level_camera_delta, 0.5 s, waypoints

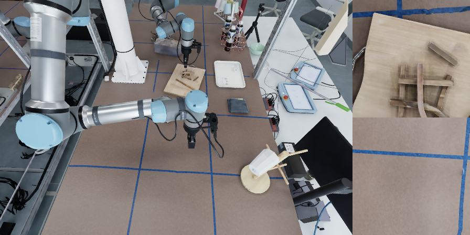R 68 766 422, -1 100 10, 0 10 -100, 88. L 73 874 1091, 0 100 0, -11 0 -99, 30. Camera 990, 0 82 57, 100 0 0

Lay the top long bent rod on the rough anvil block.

L523567501500500500499
